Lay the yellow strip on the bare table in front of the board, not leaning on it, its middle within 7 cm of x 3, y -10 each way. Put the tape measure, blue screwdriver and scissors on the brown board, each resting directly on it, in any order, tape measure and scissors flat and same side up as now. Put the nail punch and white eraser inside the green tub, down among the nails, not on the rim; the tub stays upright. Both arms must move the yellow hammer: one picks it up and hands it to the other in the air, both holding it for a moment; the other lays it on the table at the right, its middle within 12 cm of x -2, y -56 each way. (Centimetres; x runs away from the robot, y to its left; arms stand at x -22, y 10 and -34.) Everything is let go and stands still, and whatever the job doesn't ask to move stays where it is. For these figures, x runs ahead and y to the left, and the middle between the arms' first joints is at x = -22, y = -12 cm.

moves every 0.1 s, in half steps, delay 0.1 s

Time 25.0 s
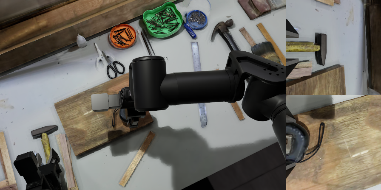C575 R488733296483599498489500599068e567657291 L422731263477571567595500532038e409649157

R497512497e498490506
R499512497e499486508
R502504505503498499517
R502502505502498501517
R499500502500500500515
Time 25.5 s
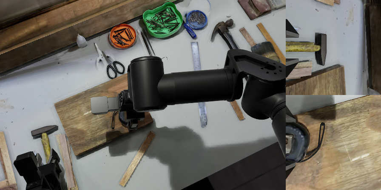C575 R487735296483598498488500599080e567656291 L422731263477571567595500532038e409649157

R500500500500500500505
hold
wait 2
R500492500
R500486500
R505476509500504500500
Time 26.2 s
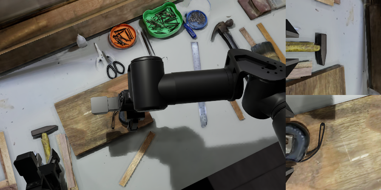C575 R488734296483598498488500599084e568654292 L422731263477571567595500532038e409649157

R511472515501506498500
R522478529e517466520
R532486538501504498500e526456526
R544494556503508497460
R544498554501508498460
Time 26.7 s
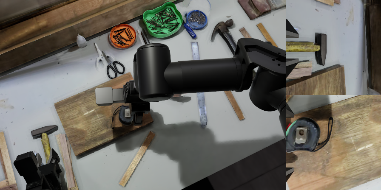C575 R494729303484599499493500600075e572649295 L422731263477571567595500532038e409649157

R546502550501506498460
R545502552501506498474
R546502550501506498485e529466513
R544500549502506496494e526466511
R530500537
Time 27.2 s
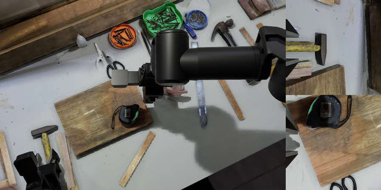C575 R505730314485599499498501600029e579643298 L422731263477571567595500532038e409649157

R521502527
R524504525500502500500
R527504529
R517504520501504498500
R512508514
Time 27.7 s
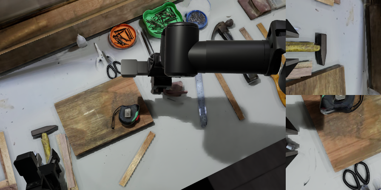C575 R510730320486599500500500600029e583640298 L422731263477571567595500532038e409649157

R511510511
R509512508
R509510508
R508510508
R507512505
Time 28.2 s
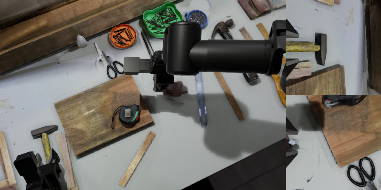C575 R511732322486599500500500600029e583641298 L422731263477571567595500532038e409649157

R506514502
R504512500
R503508499
R500504500
hold
